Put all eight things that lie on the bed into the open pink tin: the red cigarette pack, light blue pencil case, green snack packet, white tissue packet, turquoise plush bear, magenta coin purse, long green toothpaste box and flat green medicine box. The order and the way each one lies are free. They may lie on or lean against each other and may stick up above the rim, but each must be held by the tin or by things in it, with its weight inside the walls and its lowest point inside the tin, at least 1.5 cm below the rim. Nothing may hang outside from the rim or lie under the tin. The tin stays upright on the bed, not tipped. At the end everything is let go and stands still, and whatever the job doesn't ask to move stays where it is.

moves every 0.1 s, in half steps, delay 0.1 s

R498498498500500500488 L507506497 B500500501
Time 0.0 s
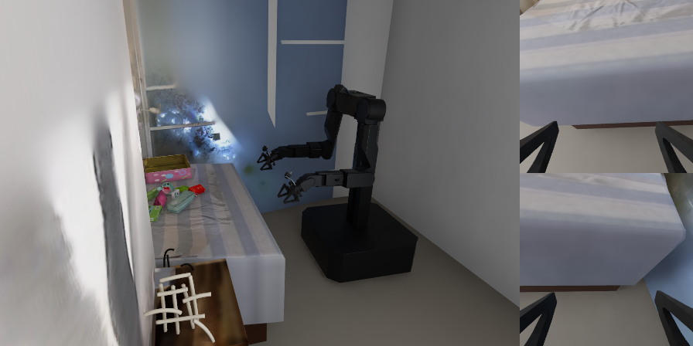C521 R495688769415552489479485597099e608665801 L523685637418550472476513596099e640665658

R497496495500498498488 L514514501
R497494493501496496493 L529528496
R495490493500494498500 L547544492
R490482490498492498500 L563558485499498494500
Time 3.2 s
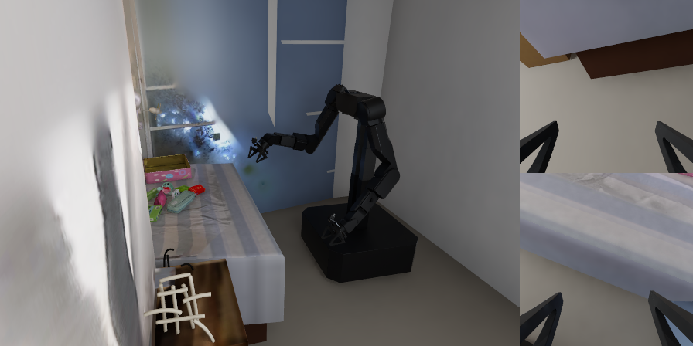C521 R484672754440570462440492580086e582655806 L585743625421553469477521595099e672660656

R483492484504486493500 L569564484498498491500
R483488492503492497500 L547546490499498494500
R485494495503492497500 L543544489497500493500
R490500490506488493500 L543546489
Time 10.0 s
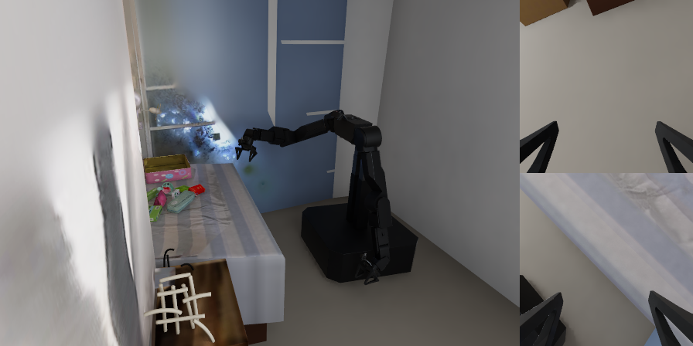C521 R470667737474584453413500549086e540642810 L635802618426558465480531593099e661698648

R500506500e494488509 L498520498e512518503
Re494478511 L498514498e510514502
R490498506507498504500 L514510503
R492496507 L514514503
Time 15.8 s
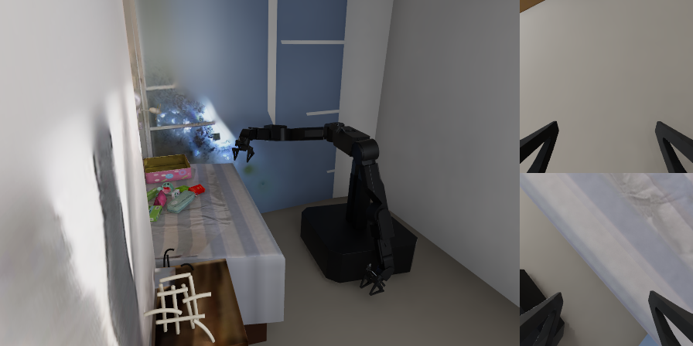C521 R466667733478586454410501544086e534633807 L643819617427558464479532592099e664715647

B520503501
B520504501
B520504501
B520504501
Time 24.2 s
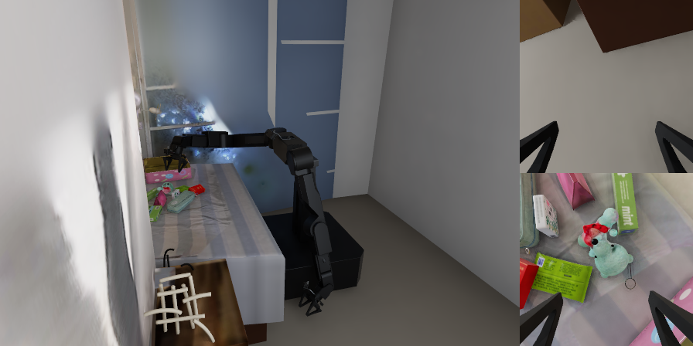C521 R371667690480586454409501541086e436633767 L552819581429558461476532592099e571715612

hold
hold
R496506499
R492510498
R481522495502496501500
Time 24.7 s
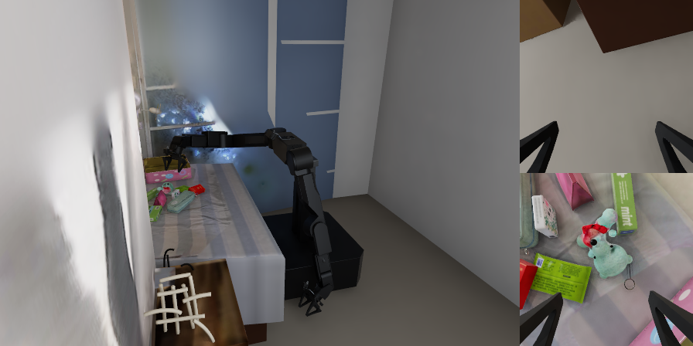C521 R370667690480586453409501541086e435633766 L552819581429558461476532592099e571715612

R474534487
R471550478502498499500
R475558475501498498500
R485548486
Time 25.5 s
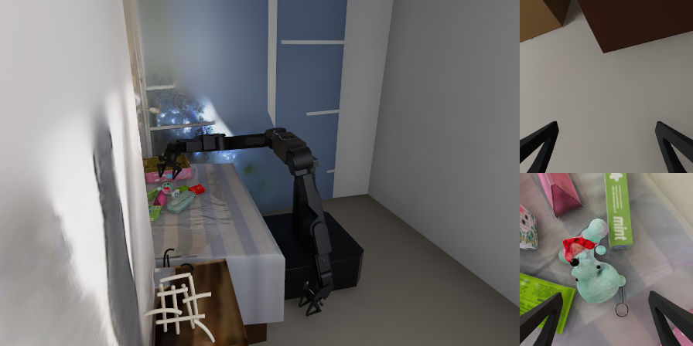C521 R363677684480585452407500537086e433634754 L552819581429558461476532592099e571715612

R503546490
R499540496
R502542492
R505542489
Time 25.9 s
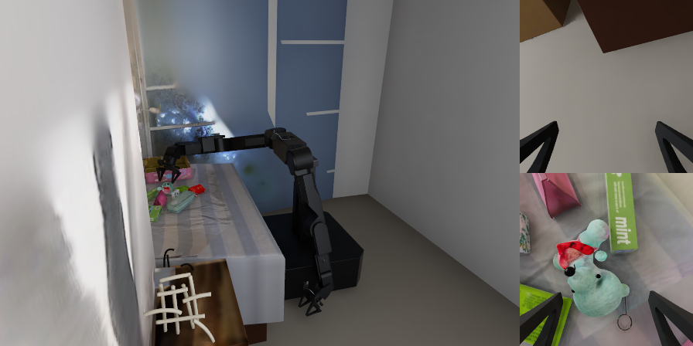C521 R362681682480585452407500538086e432635751 L552819581429558461476532592099e571715612

R504538491
R504538493
R502538494
R503536495
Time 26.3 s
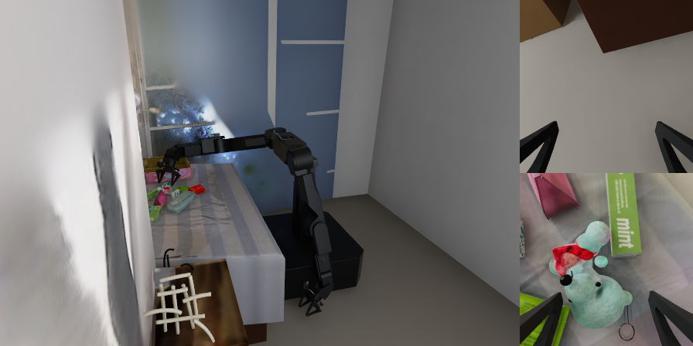C521 R361683681480585452407500537086e432636748 L552819581429558461476532592099e571715612

R505530495
R506526500
R506526500
R506526500
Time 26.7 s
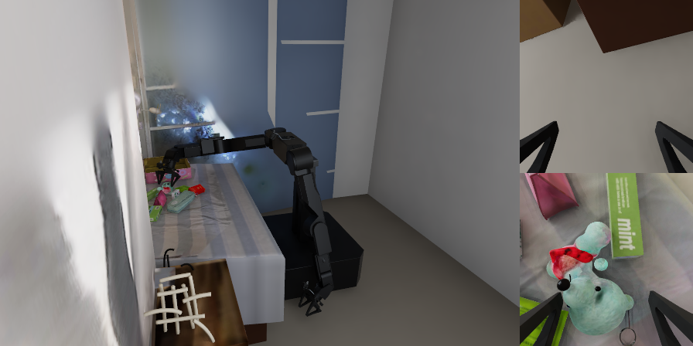C521 R361684680481585452407500538086e432636747 L552819581429558461476532592099e571715612

R506524500
R506526500
R506526500
R506524500
R506526500
R506526500
R506524500
R506526500
R506524500
R506524500
R508524500
R508524500
R508524500
R508524500
R506524500
R506524500
R506524500
R506524500
R506524500
R507520498
R505512497
R502504499
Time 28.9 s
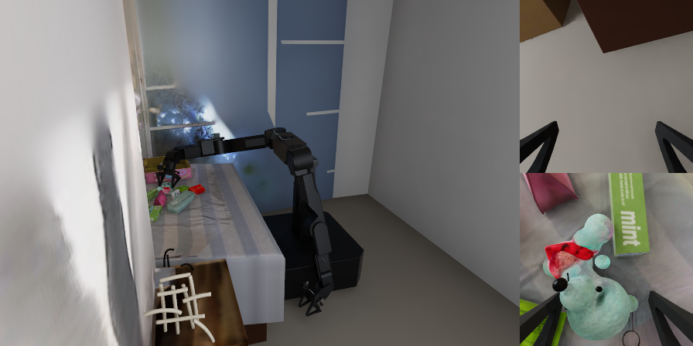C521 R362687680482586453407501537086e432637747 L552819581429558461476532592099e571715612

hold
hold
R500502500502498501460
R500502500502498501460
R501500498500500500460
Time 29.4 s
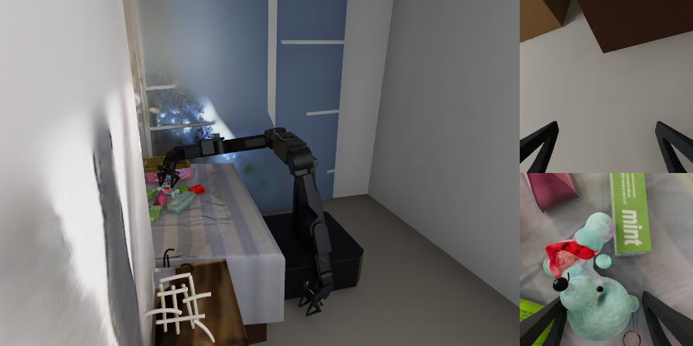C521 R362687680482586453407501537067e432637747 L552819581429558461476532592099e571715612

R499498498499502502460
R501498498499500502460
R502500499500498500460
hold
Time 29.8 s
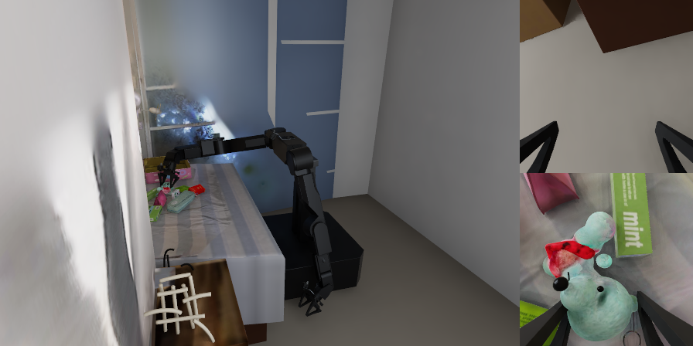C521 R362687680481586453407500537061e432637746 L552819581429558461476532592099e571715612

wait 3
R499490502
R499480502
R498460501
R498442499
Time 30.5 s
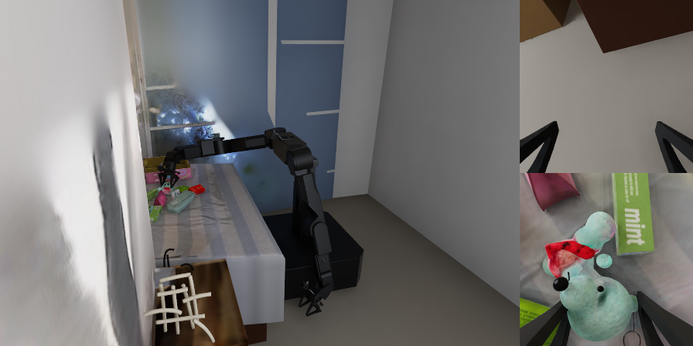C521 R362688680482587454407501537061e432637746 L552819581429558461476532592099e571715612

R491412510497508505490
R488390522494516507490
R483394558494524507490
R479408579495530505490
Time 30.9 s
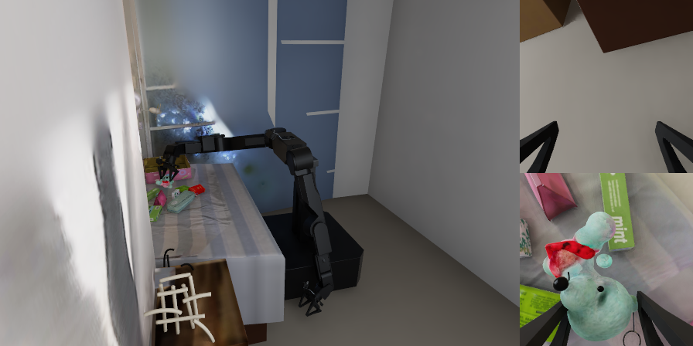C521 R361676684479588457411501545061e433633752 L552819581429558461476532592099e571715612

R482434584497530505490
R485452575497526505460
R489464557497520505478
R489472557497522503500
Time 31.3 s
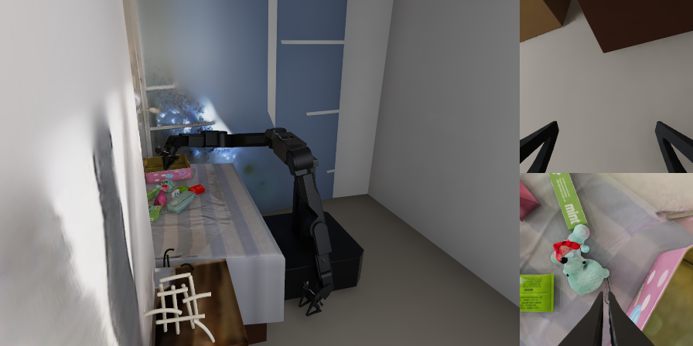C521 R357668699470587461422501562005e434631764 L552819581429558461476532592099e571715612

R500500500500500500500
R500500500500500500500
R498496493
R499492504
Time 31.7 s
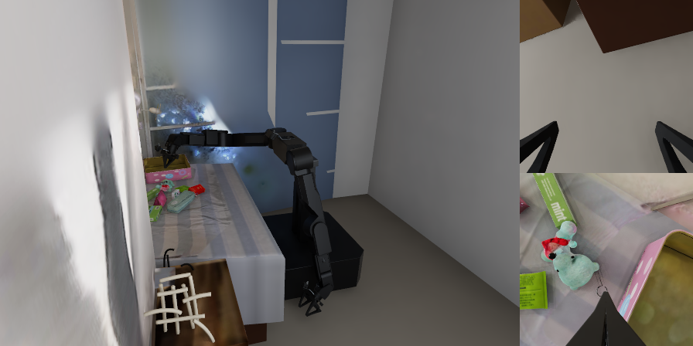C521 R356667704468587463427501568000e435631767 L552819581429558461476532592099e571715612

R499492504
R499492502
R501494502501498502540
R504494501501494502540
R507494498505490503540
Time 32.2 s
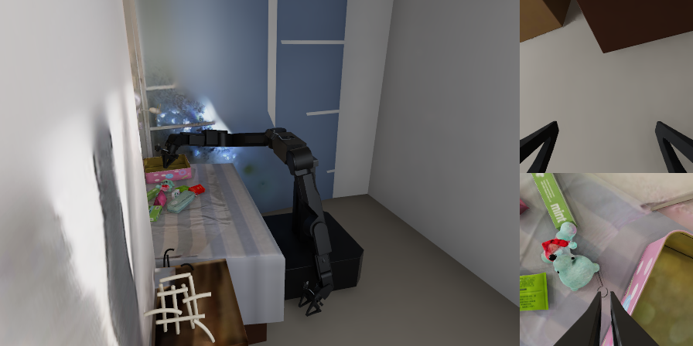C521 R356667704468587463427501568019e435631767 L552819581429558461476532592099e571715612

R509494498507486504540
R509496496509480506533
R510496494511478507519
R509492496512476509505
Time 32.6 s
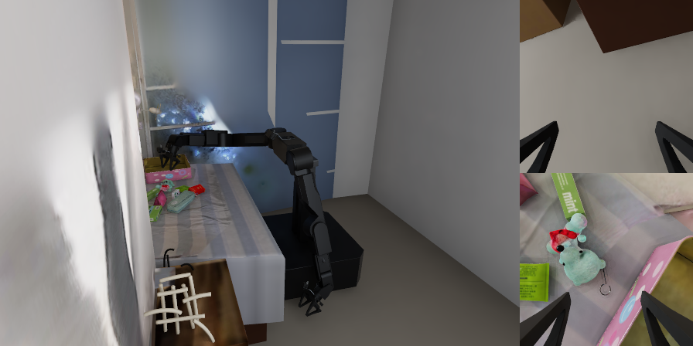C521 R359668703471589464419497558072e435631767 L552819581429558461476532592099e571715612

R510488492512470511500
R509486488512468511500e499470487
R507488487513470512500e498470485
R509488488513470514500
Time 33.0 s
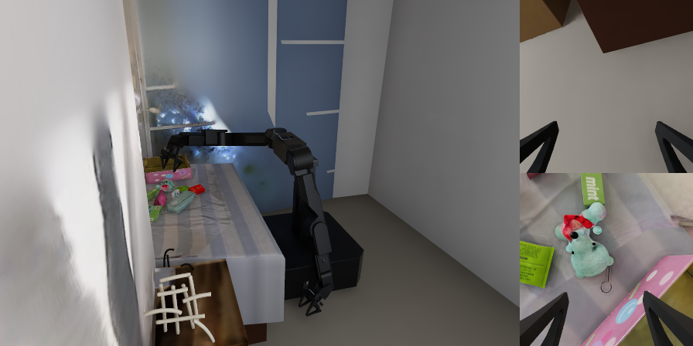C521 R362670701474590465408488538075e435629766 L552819581429558461476532592099e571715612

R510488486511468515500
R512492487511468515500
R510492484509468515500
R504510476507474512500
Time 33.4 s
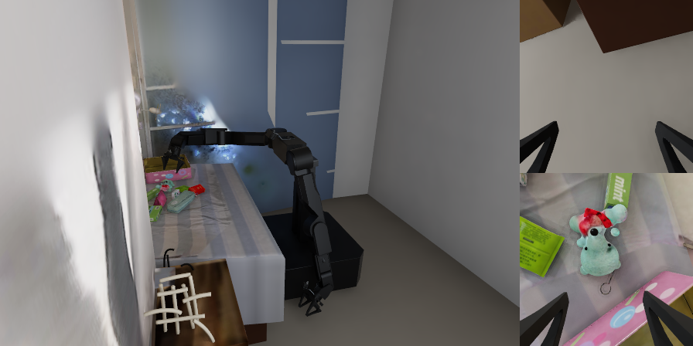C521 R365671699474590466404478514075e435626763 L552819581429558461476532592099e571715612

R495528472506482510500
R489542470503490505500
R487544478
R488550489
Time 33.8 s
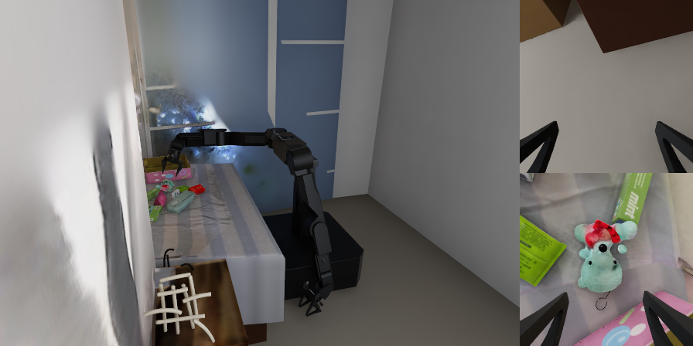C521 R364675694472589465404471502075e434626759 L552819581429558461476532592099e571715612

R491540496
R493530494
R492522492
R494524492
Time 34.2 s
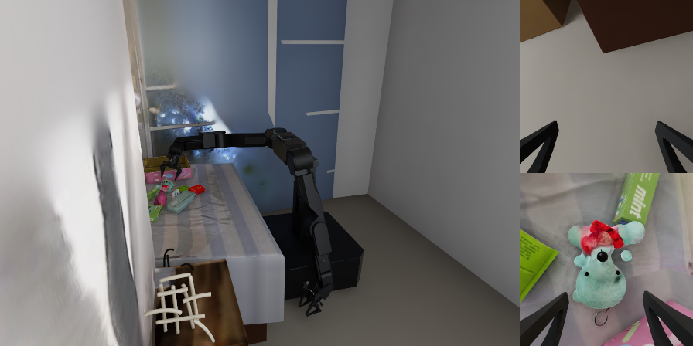C521 R362681692472590465404471502075e433628755 L552819581429558461476532592099e571715612

R495526495
R497522497
R499516498
R499516498
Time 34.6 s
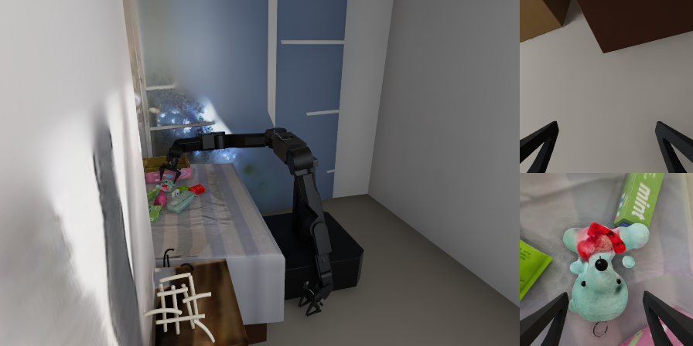C521 R361684691472590465404471503075e433629752 L552819581429558461476532592099e571715612

R498518493
R499518496
R501514496
R500508500
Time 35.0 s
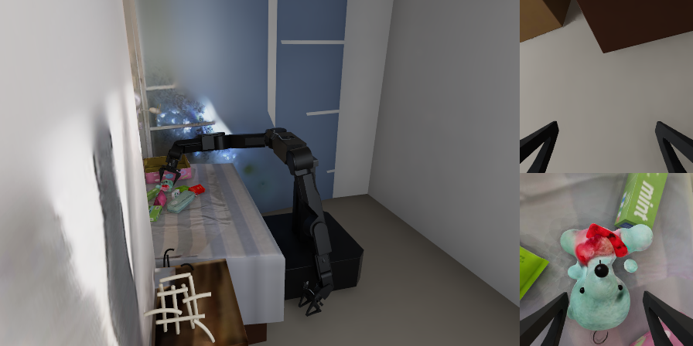C521 R361686690472590465404472503075e432630750 L552819581429558461476532592099e571715612

R500506500
R501506498
R501506498
R501506498
R501506498
R501506498
R501506498
R502504499
R502504499
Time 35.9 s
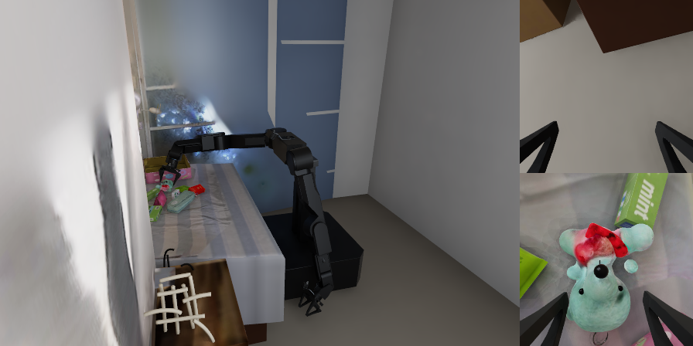C521 R361686690472590466404472503075e432630750 L552819581429558461476532592099e571715612

R502504499
R500504500
R500504500500500500460
R500504500500500500460
R501504498500500500460
R501504498500500500460
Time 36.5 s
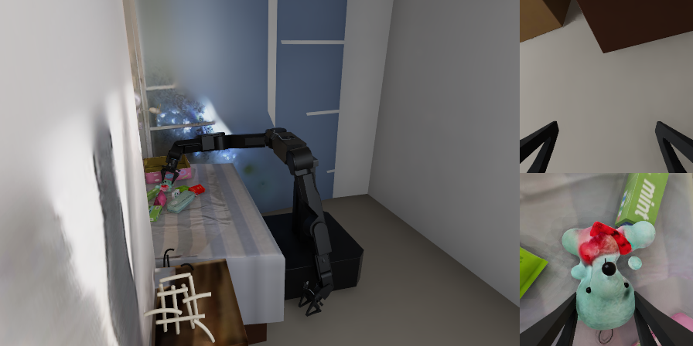C521 R361686690472590466404472503052e432630750 L552819581429558461476532592099e571715612

R502504501500500500460
R502504499500500500460
hold
hold
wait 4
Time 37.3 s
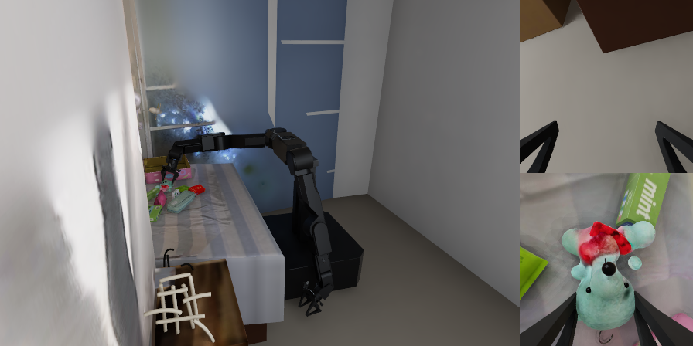C521 R361687690473590466404472502052e432630750 L552819581429558461476532592099e571715612

hold
hold
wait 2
R499492502
R499482502
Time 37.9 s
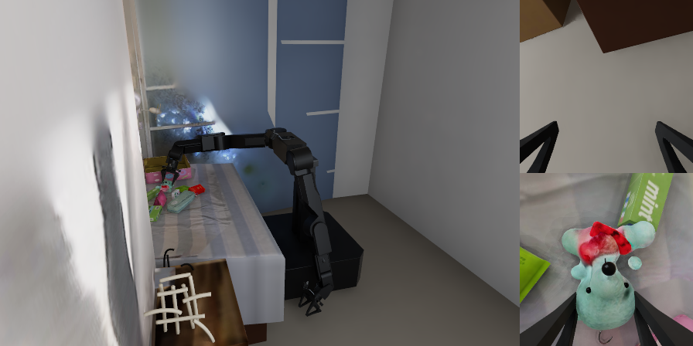C521 R361687690473590466404472502052e432630750 L552819581429558461476532592099e571715612

R498458501
R494436500
R489408510497506503490
R483382518495514505490
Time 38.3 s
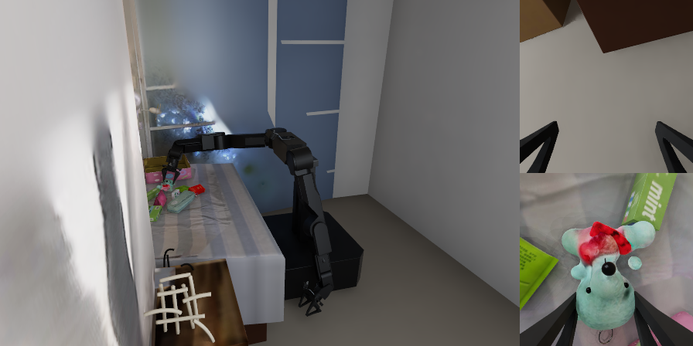C521 R363685690475591467403474501052e432629750 L552819581429558461476532592099e571715612

R474384553492524506490
R468398583492534508490
R470434593492534506490
R476458583493528504490
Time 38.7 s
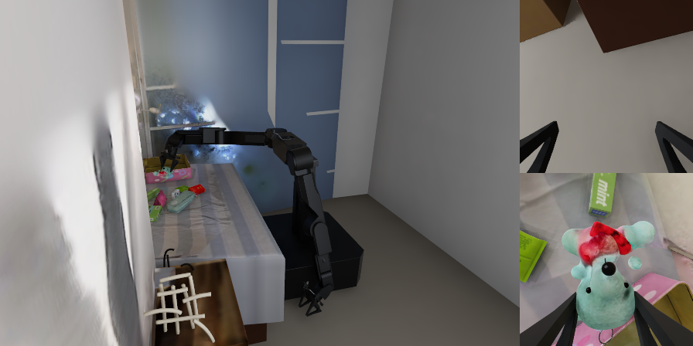C521 R359668701468590471406473520052e434624759 L552819581429558461476532592099e571715612

R481470565495524505490e512510551
R482480561495524505490e513516547
R480494567493528504490
R483510572496526501490
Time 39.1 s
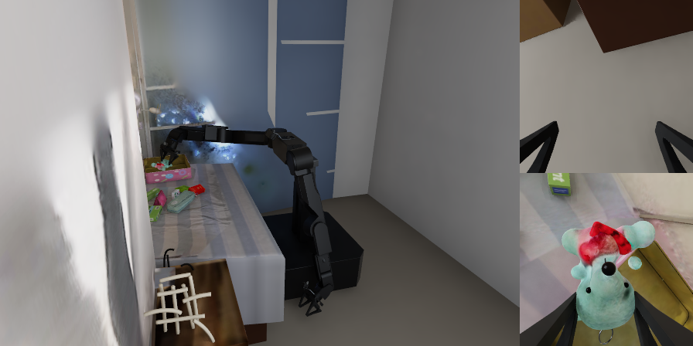C521 R354663714461588474412472539052e436625769 L552819581429558461476532592099e571715612

R482508576498526501490
R479500573497528503490
R483500564497526505490
R484504570497526503490
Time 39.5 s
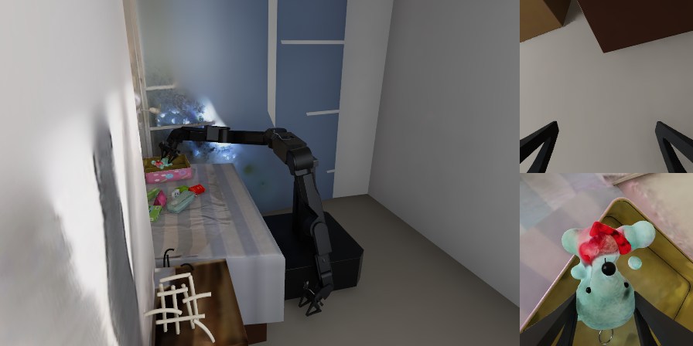C521 R351665728456588480421473555052e438627776 L552819581429558461476532592099e571715612

R483504572497526503490
R482502570497526503490
R481502574497528503490
R479506579499530504490
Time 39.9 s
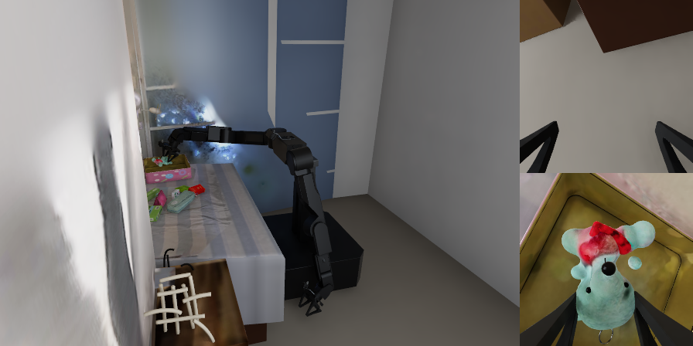C521 R348667740452587487433473569052e441629781 L552819581429558461476532592099e571715612

R480506577499528504490
R479512581497528503490
R478516585497530503490
R479522590497530503490
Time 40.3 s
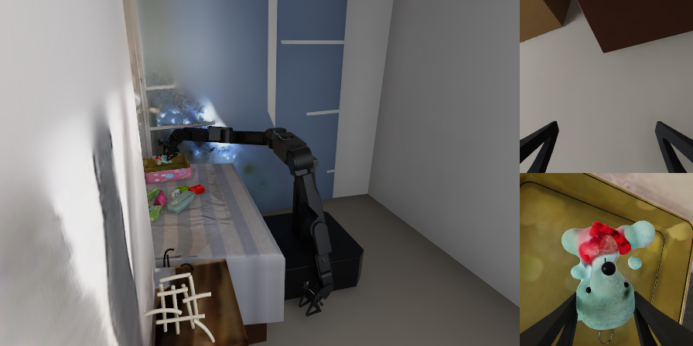C521 R344669752448585495446472580052e442630784 L552819581429558461476532592099e571715612

R486514562498520501490
R489522557499518502490
R486526552499520504490e501522502
R490534555499520502490
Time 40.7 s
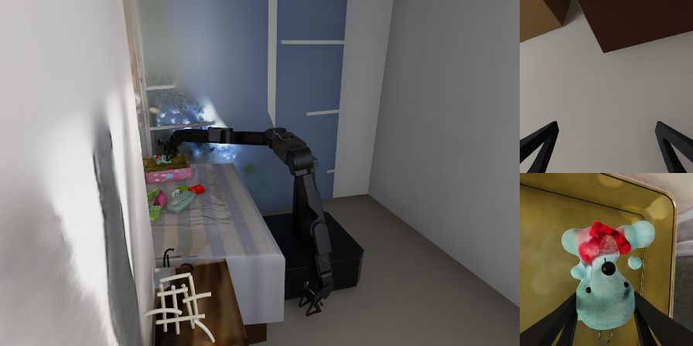C521 R341673763446584501458472586052e442632785 L552819581429558461476532592099e571715612

R492526539496514501490
R494518523498506501490
R494516517
R496524515
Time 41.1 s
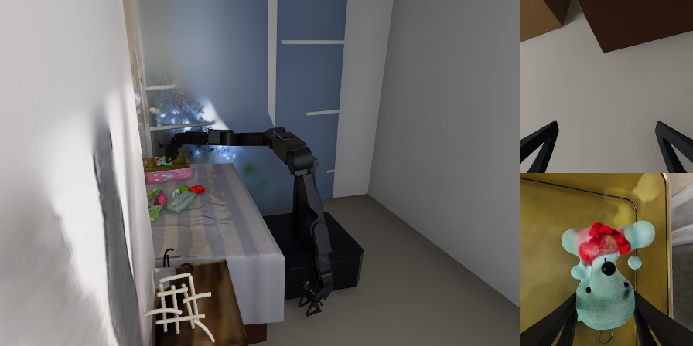C521 R340678768446584504464473589052e442635785 L552819581429558461476532592099e571715612

R496522515500506500490
R497516512
R497508505
R495510505
